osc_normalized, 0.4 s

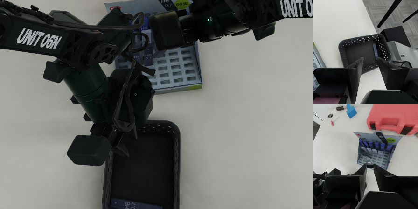R 409 -68 187, 32 47 -82, 42 -85 -32, 17. L 223 27 132, -38 -37 -85, -90 35 25, 32. Camera -13 -13 838, 40 -2 -92, -2 -100 1

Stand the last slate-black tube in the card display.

[0.127, -0.037, -0.064, -0.136, 0.141, -0.330, 1.00, -0.225, 0.006, -0.073, 0.226, -0.120, 0.040, 0.19]
